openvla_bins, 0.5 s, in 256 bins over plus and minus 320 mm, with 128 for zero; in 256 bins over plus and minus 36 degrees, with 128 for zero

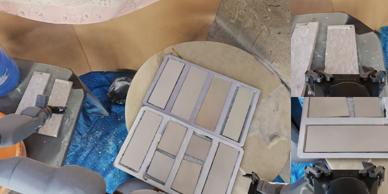R 411 399 1089, -31 20 93, 43 -84 33, 102. L -471 44 1314, -2 -15 99, 98 19 5, 102. Camera 1261, 0 -37 -93

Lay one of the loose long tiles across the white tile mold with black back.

128 128 128 128 128 128 255 126 128 132 128 128 128 255
